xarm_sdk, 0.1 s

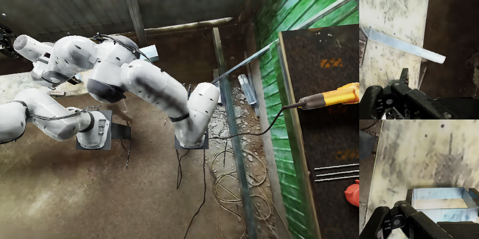R 280 401 26, 0 0 -100, 90 44 0, 76. L 361 588 184, 0 1 -100, 96 27 0, 88. Camera -96 -218 946, 12 0 -99, 0 -100 0
right.set_servo_cartesian([280.0, 400.7, 25.9, -179.8, 0.1, 115.9])
right.set_gripper_position(735)
left.set_servo_cartesian([361.5, 587.5, 184.2, 179.9, -0.7, 105.7])
left.set_gripper_position(850)

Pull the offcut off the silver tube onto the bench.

right.set_servo_cartesian([281.0, 400.5, 20.3, -180.2, 0.3, 115.7])
right.set_gripper_position(351)
left.set_servo_cartesian([362.3, 587.4, 184.3, 180.0, -0.6, 105.5])
